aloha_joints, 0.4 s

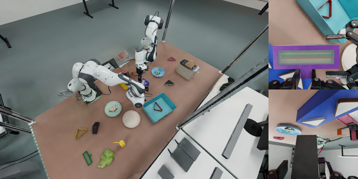R joints 23 29 6 -100 64 101 50, 429 -29 245, -55 74 -40, -79 -61 -4, 69. L joints -10 12 -47 -121 29 148 -116, 374 -13 241, 32 -22 -92, 55 -75 37, 22. Camera 871 -572 1204, -40 38 -83, 68 73 0
[-0.182, 0.205, -0.824, -2.112, 0.511, 2.578, -2.018, 0.26, 0.404, 0.504, 0.102, -1.742, 1.112, 1.756, 0.866, 0.83]

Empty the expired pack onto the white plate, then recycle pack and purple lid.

[-0.181, 0.205, -0.824, -2.112, 0.511, 2.579, -2.018, 0.00, 0.408, 0.521, 0.102, -1.727, 1.114, 1.767, 0.886, 0.78]
